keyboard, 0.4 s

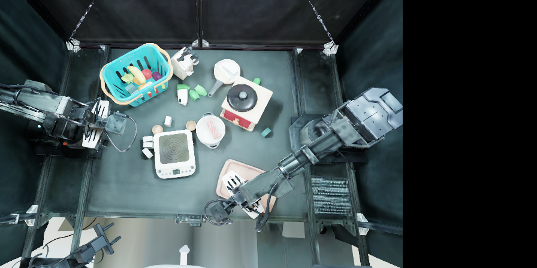R 125 789 13, 3 100 2, 60 0 -80, 48. L -305 725 209, 25 97 -5, 19 0 98, 63. Camera 876, -1 96 27, 100 1 0

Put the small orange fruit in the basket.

R> a4 f33 s3
